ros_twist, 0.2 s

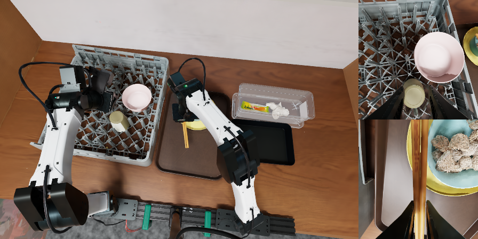R 361 6 99, 1 5 -100, 20 -98 -5, 14. L 371 277 216, 54 -20 -82, -23 -97 9, 30. Camera 41 7 899, 37 2 -93, 10 -100 2

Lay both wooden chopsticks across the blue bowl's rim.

right_twist: {linear: {x: 0.127, y: -0.072, z: -0.011}, angular: {x: 0.03, y: 0.00, z: 0.33}}
right_gripper: {position: 0.009}
left_twist: {linear: {x: -0.076, y: 0.004, z: 0.013}, angular: {x: 0.01, y: -0.41, z: 0.02}}
left_gripper: {position: 0.030}
